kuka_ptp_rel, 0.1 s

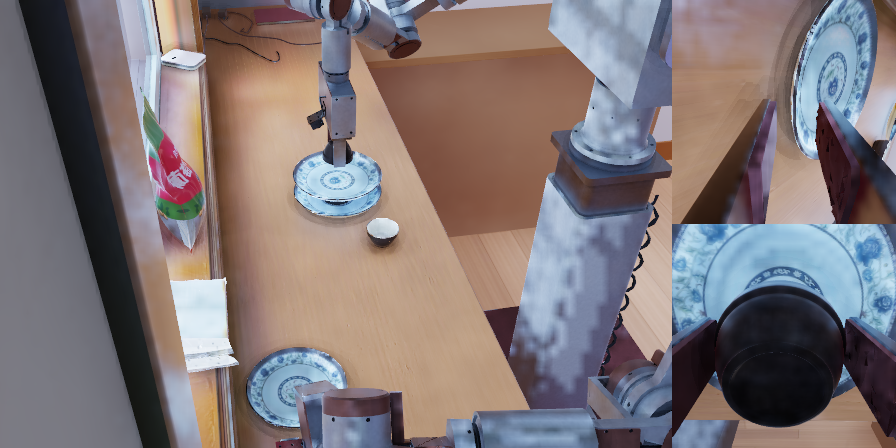R joints 142 -76 -124 -89 44 124 40, 427 -236 113, 0 1 -100, 0 -100 -1, 59. L joints -117 -68 111 -68 -76 79 -9, 564 343 42, 6 -74 -67, 6 -67 74, 19. Camera 633 935 867, -14 -77 -62, -98 17 0

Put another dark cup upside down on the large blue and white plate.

R: PTP_REL {A1 0.01, A2 0.00, A3 0.05, A4 0.00, A5 0.03, A6 0.01, A7 0.01}
R: GRIP(40.0)
L: PTP_REL {A1 0.00, A2 0.03, A3 0.00, A4 -0.28, A5 -0.01, A6 0.04, A7 -0.24}
L: GRIP(16.7)
